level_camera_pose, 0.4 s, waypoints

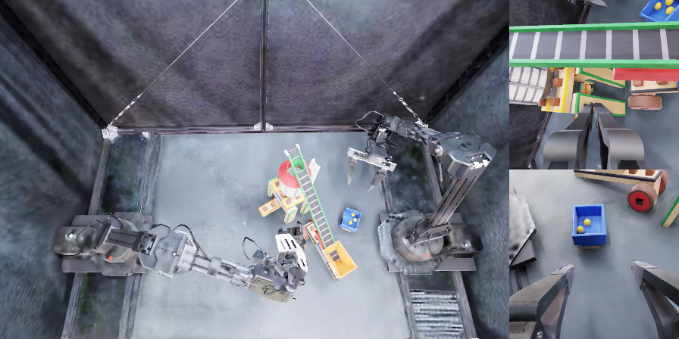R 327 971 363, -34 52 -79, -92 -2 39, 58. L 115 923 214, 21 50 84, 38 75 -54, 0. Camera 1056, -2 92 40, 100 2 0
R582743341466552421408498539058 L529731304521550584538575446000

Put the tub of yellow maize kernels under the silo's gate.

R581749330467550420408500538059
